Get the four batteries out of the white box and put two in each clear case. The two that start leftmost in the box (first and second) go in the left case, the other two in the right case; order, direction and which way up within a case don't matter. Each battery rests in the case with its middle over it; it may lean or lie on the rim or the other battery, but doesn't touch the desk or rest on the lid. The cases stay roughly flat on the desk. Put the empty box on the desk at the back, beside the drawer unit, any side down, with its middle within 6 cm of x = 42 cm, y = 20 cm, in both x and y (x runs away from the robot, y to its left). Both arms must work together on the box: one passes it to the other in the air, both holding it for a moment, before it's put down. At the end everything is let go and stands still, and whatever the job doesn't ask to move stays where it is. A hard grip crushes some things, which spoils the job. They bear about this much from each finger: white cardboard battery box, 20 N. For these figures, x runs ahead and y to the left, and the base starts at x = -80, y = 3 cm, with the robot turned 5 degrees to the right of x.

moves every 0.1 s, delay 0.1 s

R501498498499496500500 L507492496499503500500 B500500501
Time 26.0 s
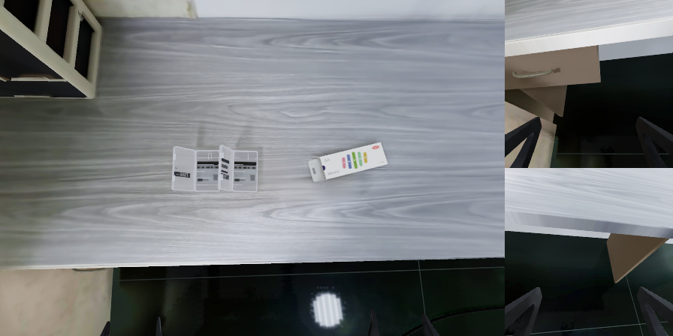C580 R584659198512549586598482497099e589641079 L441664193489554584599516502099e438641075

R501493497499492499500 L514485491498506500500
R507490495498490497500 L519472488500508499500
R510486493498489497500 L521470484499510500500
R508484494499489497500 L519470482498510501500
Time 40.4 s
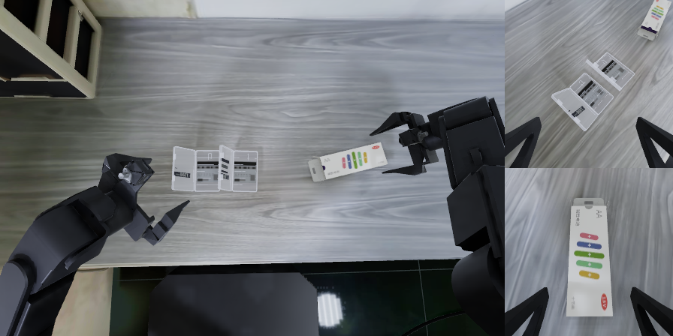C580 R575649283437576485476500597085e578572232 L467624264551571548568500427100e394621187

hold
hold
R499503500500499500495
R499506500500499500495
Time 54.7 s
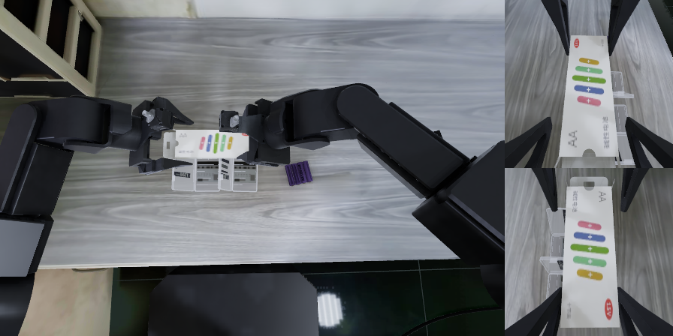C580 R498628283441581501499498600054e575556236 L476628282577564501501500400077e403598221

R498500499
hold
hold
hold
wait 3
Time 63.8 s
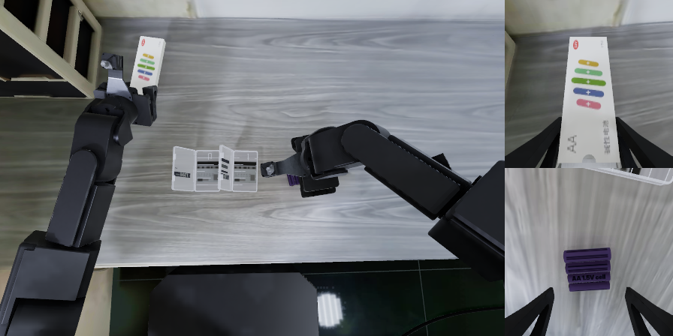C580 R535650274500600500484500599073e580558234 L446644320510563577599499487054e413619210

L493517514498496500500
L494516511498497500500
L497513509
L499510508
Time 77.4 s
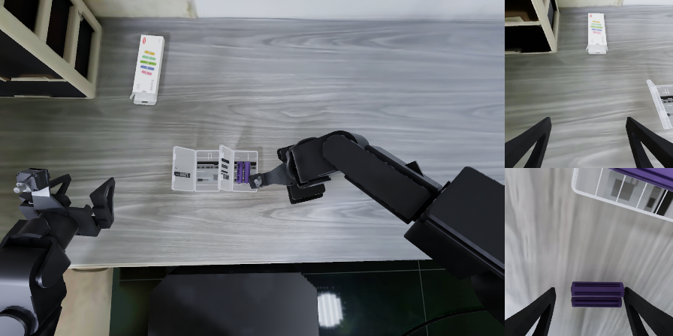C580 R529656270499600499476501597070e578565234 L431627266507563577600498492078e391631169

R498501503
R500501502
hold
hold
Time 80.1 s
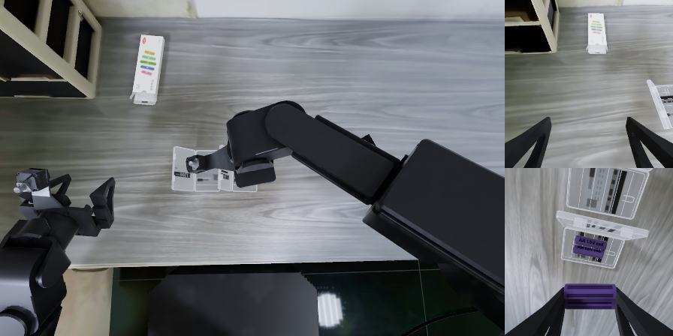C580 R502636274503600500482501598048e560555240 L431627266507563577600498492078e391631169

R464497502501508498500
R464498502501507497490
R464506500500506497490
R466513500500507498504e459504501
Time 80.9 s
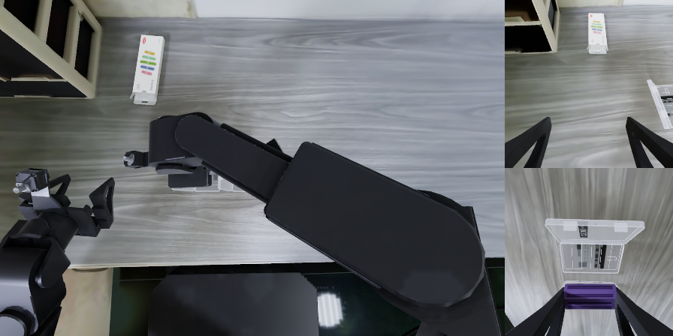C580 R479640274509600500498500600048e536558241 L431627266507563577600498492078e391631169

R497524499500501499504
R499517501
R502515504501501500490
R502514502
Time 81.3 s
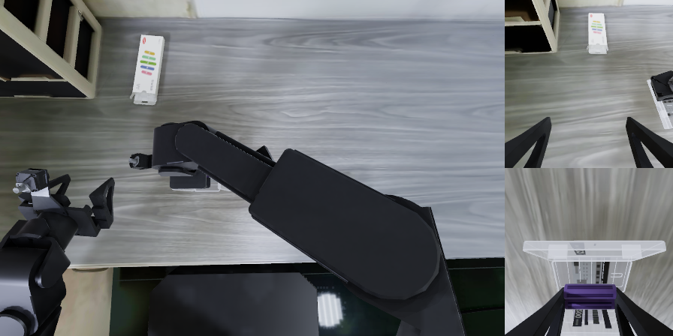C580 R478648274510600500499500600048e533563241 L431627266507563577600498492078e391631169

R501512500500500499504
R500508500
R499507501500500500490
R500508501
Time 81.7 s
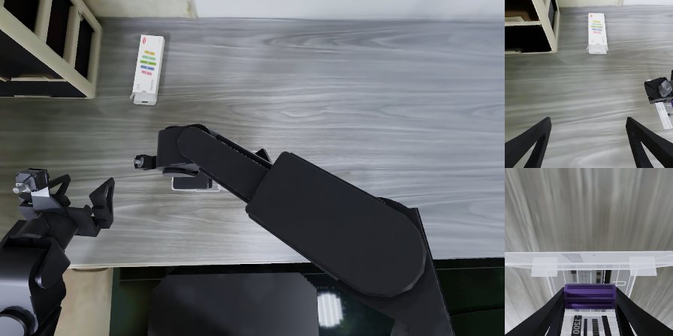C580 R478652274510600500500500600048e532566241 L431627266507563577600498492078e391631169

R501510501
R501508500500500500504
R500504500
R500501501501499499490
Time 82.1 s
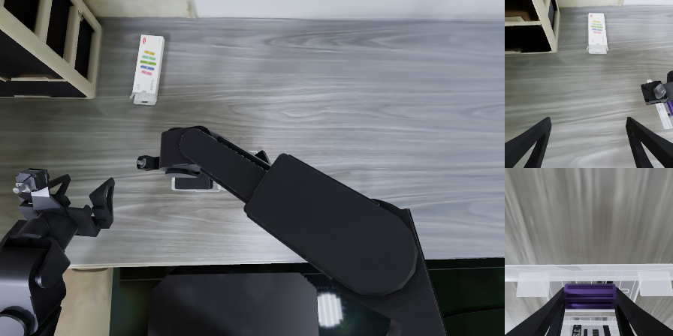C580 R479655274509600499500501600048e531567240 L431627266507563577600498492078e391631169

hold
R499501501500500500504
hold
R500500501500500500490
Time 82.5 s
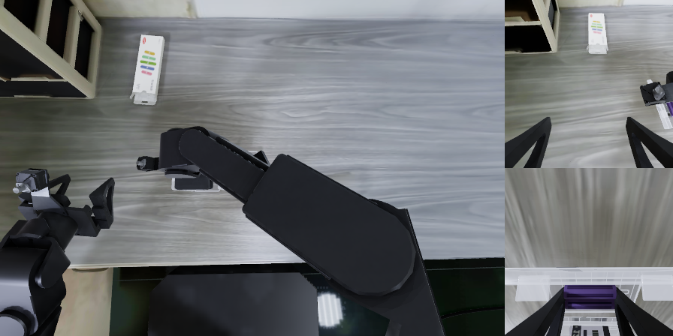C580 R479655274510599500500500600048e531567240 L431627266507563577600498492078e391631169

hold
hold
R499501499500500500515
R500501499500500500515
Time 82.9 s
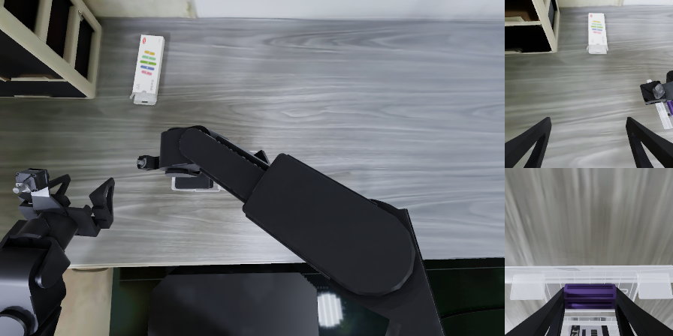C580 R479655274510599500500500600049e531567240 L431627266507563577600498492078e391631169

R499501499500500500511
hold
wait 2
R499495499
R500489500
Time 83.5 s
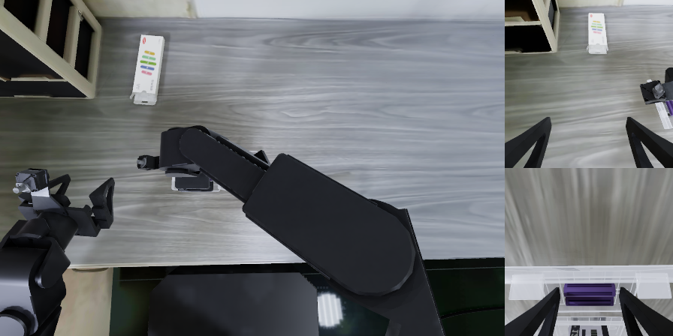C580 R479655274511599500500500600061e531567240 L431627266507563577600498492078e391631169

R499475499500499502508
R501462501500499502508
R509450503500500503516
R514446504501501505512
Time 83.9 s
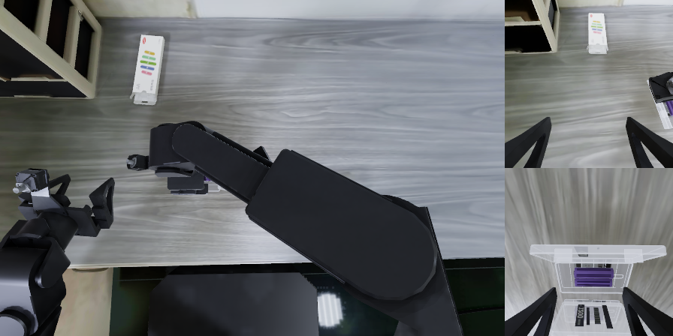C580 R477645273509600499499501600070e534561241 L431627266507563577600498492078e391631169

R517451502501500506507
R517458499500499507500
R514473497500500505500
R512482498500500503500
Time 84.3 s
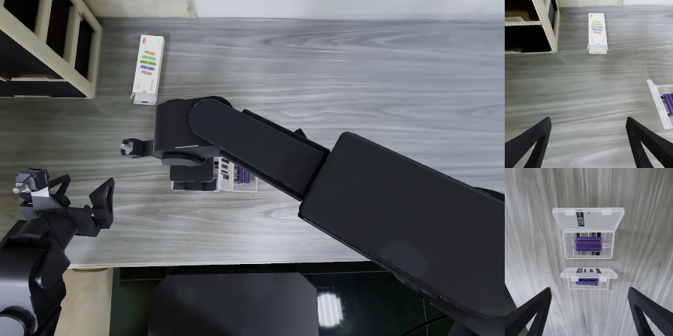C580 R482627274502600500500500600079e544550241 L431627266507563577600498492078e391631169

R506491498e507487498
R503496499e502490499
R506498502
R504501500
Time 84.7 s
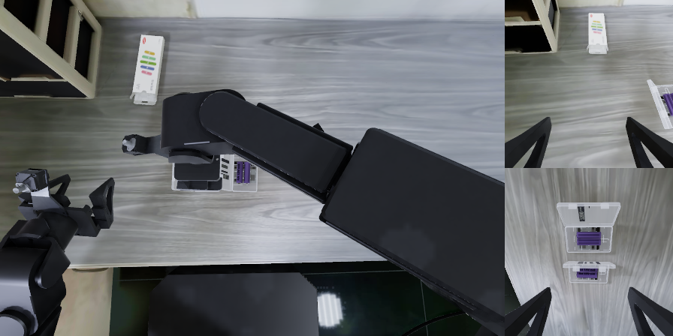C580 R484623274500600500500500600079e547546241 L431627266507563577600498492078e391631169

R504501499
R504501500
R502501499
R502501500
R502500500
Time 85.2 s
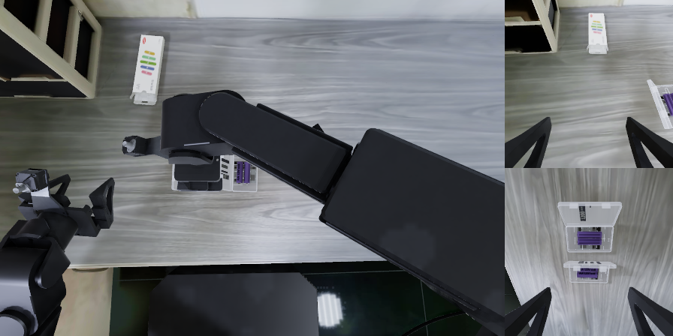C580 R484624274500600500499500600079e548546241 L431627266507563577600498492078e391631169

R502500501
R502500501
hold
hold
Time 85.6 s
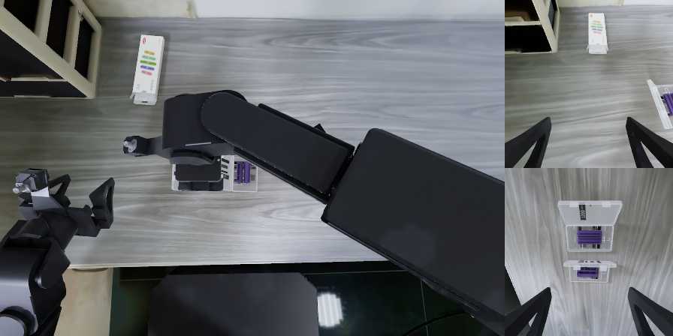C580 R484623274500600500499500600079e548546241 L431627266507563577600498492078e391631169

hold
hold
hold
hold
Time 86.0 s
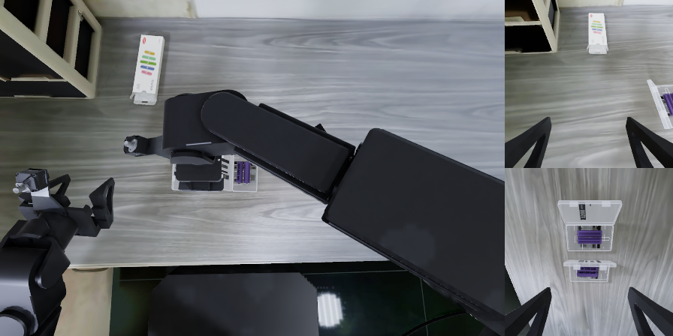C580 R484623274500600500499500600079e548546241 L431627266507563577600498492078e391631169

hold
hold
hold
hold
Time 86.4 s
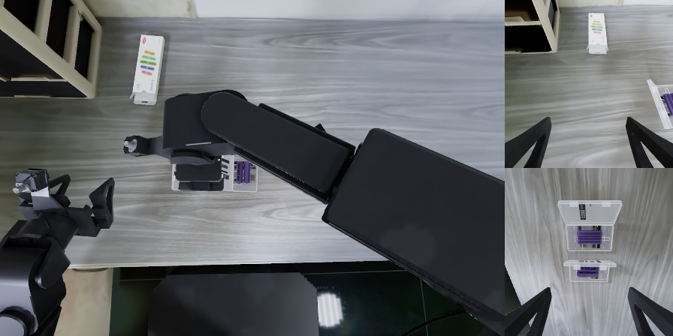C580 R484623274500600500499500600079e548546241 L431627266507563577600498492078e391631169

hold
hold
hold
hold
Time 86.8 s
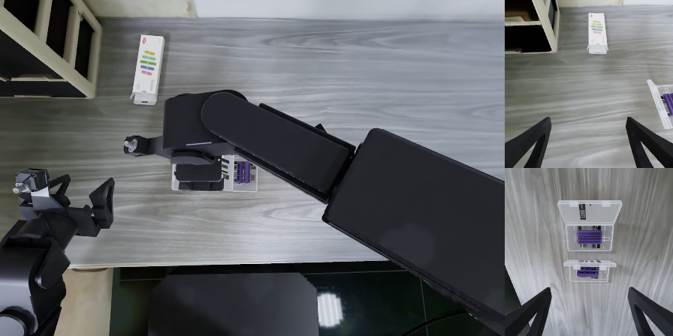C580 R484623274500600500499500600079e548546241 L431627266507563577600498492078e391631169

done
